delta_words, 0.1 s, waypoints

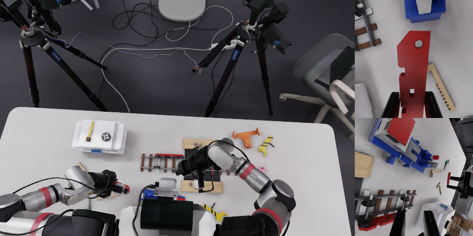R 5 1184 211, -66 71 -24, -67 -70 -24, 22. L -310 1252 165, 29 95 10, -28 19 -94, 31. Camera 1358, -1 93 37, 100 1 0

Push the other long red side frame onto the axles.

R left 5 down 5 near 2 tipaway 0 open 1 L right 59 up 8 away 19 tipaway 5 cw 6 tipright 7 close 31
